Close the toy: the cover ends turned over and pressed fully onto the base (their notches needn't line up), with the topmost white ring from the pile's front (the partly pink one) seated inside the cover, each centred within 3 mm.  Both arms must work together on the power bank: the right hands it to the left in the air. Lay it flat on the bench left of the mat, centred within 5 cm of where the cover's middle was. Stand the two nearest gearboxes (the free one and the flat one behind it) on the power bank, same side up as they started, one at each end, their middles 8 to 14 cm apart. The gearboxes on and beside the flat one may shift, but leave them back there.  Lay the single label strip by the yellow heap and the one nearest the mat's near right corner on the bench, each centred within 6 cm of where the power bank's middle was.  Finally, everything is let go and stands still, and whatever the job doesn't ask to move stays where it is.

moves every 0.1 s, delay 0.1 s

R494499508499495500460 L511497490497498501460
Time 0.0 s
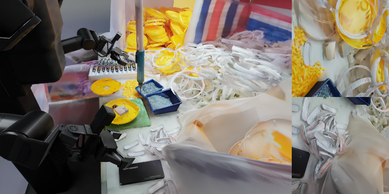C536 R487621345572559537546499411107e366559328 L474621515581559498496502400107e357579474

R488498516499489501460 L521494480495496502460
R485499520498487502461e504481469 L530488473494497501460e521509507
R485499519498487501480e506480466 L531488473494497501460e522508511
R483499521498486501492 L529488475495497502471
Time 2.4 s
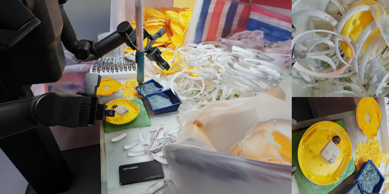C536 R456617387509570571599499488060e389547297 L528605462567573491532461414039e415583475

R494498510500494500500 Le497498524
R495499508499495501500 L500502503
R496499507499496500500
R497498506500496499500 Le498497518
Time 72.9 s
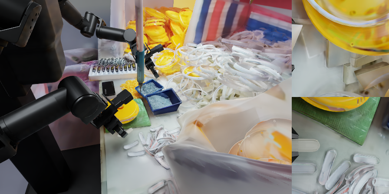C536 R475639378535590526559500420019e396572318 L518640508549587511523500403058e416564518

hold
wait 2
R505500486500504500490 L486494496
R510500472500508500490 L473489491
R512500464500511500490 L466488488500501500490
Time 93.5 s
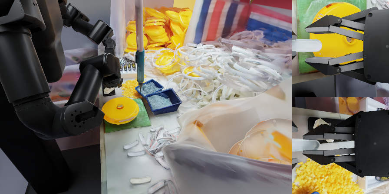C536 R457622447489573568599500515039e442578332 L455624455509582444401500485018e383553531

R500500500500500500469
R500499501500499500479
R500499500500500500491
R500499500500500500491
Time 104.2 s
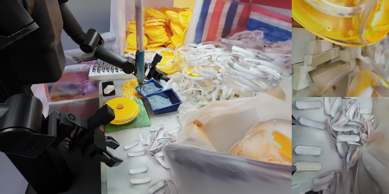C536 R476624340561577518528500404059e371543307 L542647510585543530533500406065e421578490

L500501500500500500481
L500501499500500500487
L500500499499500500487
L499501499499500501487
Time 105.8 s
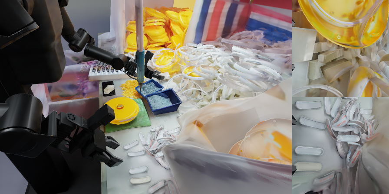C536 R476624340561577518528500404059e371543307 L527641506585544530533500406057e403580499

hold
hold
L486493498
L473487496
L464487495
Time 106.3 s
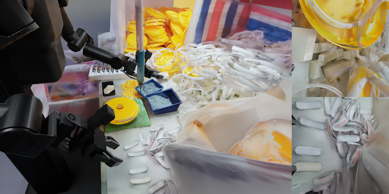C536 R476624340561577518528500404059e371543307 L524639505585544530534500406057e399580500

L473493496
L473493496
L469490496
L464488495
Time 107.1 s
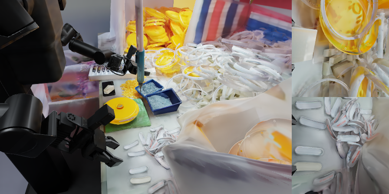C536 R476624340561577518528500404059e371543307 L502631502585543530533500406057e378574509

L471499498
L471502499
L467500499500501501490
L460502499500502501490
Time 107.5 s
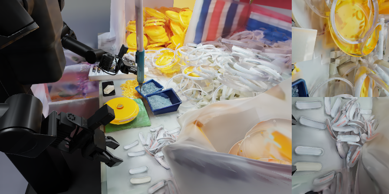C536 R476624340561577518528500404059e371543307 L490630502586543528532499405057e368570511

L471503499
L471504498e479489500
L467501498500502500490e477486500
L460504499
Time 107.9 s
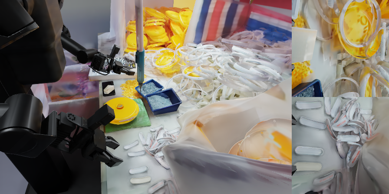C536 R476624340561577518528500404059e371543307 L478630502586543527530499405057e360564513

L470504500
L471503499501502501490
L468501499
L460504498500502502490
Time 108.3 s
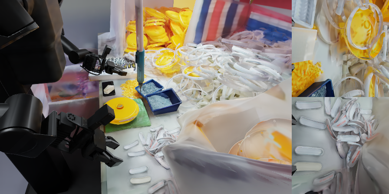C536 R476624340561577518528500404059e371543307 L466630502587542525528500404057e353558514

L470504498
L471504498500502501490e485488496
L468503498e483488493
L459508498500501501490
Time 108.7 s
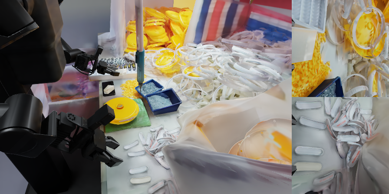C536 R476624340561577518528500404059e371543307 L454631501587543523526500403056e348552515

L471507498
L475513495
L477515492
L476517490
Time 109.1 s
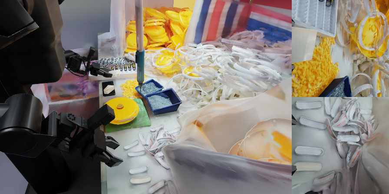C536 R476624340561577518528500404059e371543307 L443634500588543522525500403056e343550512

L482515492500501501490
L487513493
L490512494
L493509495
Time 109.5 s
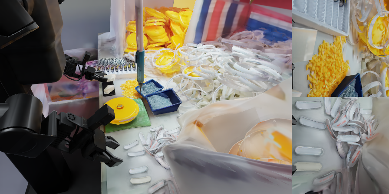C536 R476624340561577518528500404059e371543307 L436639497587544522524501403056e341552508

L495507496
L496506496
L497504496
L498505498
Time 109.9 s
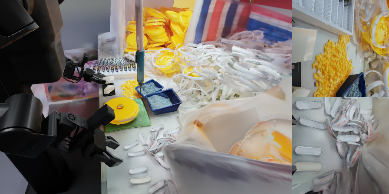C536 R476624340561577518528500404059e371543307 L433642496587544522524501403056e340553506

L500506499
L500507499
L501504498e498504493
L501502499
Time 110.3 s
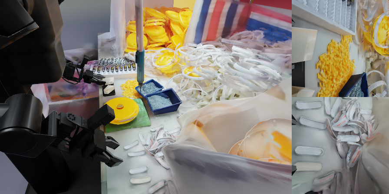C536 R476624340561577518528500404059e371543307 L433644495587544521524500403056e340555504

hold
hold
hold
hold
L499500499500500500515
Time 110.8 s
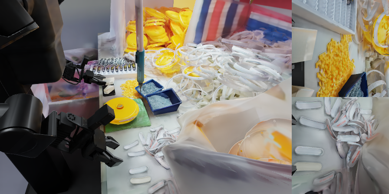C536 R476624340561577518528500404059e371543307 L433644495588543521524500403056e340555503

L499500500500500500515
L500500500500500500512
hold
hold
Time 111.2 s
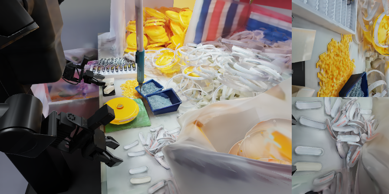C536 R476624340561577518528500404059e371543307 L433644495587543521524500403070e340555503

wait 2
L497485499499500501500
L494469499
L490464501498502508500
L486468503496503516500
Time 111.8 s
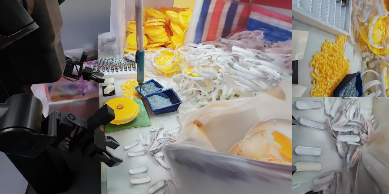C536 R476624340561577518528500404059e371543307 L432637496586546522525500403070e340548509

L488469502496504518500
L487471500496504518500e532442551
L486472500495504518500e546442549
L486476500495504517500
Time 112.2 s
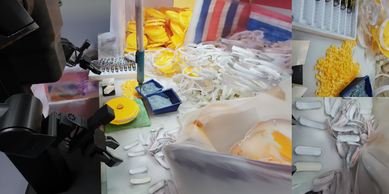C536 R476624340561577518528500404059e371543307 L428625499573566518523501403070e347527527

L488485495496504512500
L490493494498503507500
L494497498
L498500499
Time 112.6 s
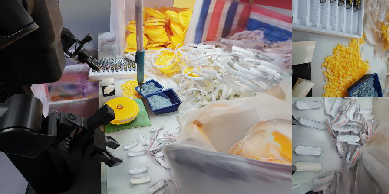C536 R476624340561577518528500404059e371543307 L425620499565575513519500402070e353514534

hold
hold
hold
hold
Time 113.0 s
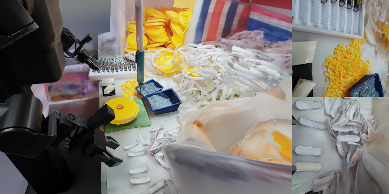C536 R476624340561577518528500404059e371543307 L425620499565575513519500402070e353514534

hold
hold
hold
hold
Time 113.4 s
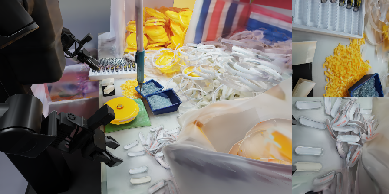C536 R476624340561577518528500404059e371543307 L425620499565575513519500402070e353514534

hold
hold
hold
hold
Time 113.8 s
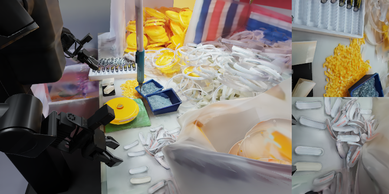C536 R476624340561577518528500404059e371543307 L425620499565575513519500402070e353514534

done
